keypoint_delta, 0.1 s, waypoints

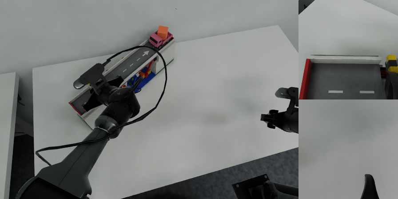R 405 615 220, 7 91 40, 99 0 -17, 44. L -177 583 316, -55 64 54, 70 -1 71, 7. Camera 740, 0 90 43, 100 0 0

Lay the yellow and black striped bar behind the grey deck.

R500500500496500501505500499 L500501501491496495501496505
